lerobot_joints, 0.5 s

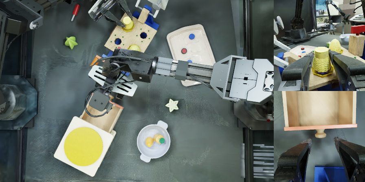R joints -13 37 -24 26 71 -83, 32 84 80, -38 20 -90, 45 89 1, 43. L joints 57 56 -19 -91 105 126, 276 28 115, -71 -68 17, -69 72 -1, 27. Camera -7 -7 856, 6 0 -100, 0 -100 0
{"right_j1.pos": -13.0, "right_j2.pos": 36.8, "right_j3.pos": -24.2, "right_j4.pos": 26.0, "right_j5.pos": 70.6, "right_j6.pos": -82.5, "right_grip.pos": 68, "left_j1.pos": 56.9, "left_j2.pos": 56.1, "left_j3.pos": -19.4, "left_j4.pos": -90.7, "left_j5.pos": 104.7, "left_j6.pos": 125.8, "left_grip.pos": 43}

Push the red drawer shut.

{"right_j1.pos": -11.7, "right_j2.pos": 38.9, "right_j3.pos": -22.7, "right_j4.pos": 26.4, "right_j5.pos": 67.4, "right_j6.pos": -82.7, "right_grip.pos": 68, "left_j1.pos": 56.9, "left_j2.pos": 56.5, "left_j3.pos": -19.4, "left_j4.pos": -90.2, "left_j5.pos": 104.5, "left_j6.pos": 126.3, "left_grip.pos": 0}
